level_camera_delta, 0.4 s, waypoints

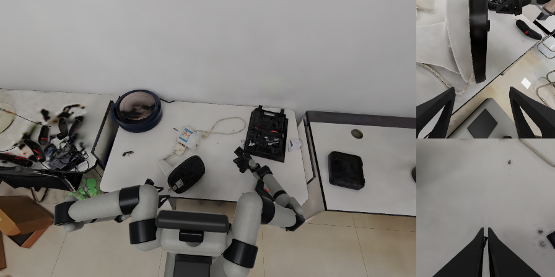R 185 1230 597, -57 67 47, 64 1 77, 5. L -201 1180 385, 78 41 46, 61 -37 -70, 67. Camera 1284, 2 85 52, 100 -2 0

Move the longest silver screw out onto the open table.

R490512477500474498495 L500500500500500500501
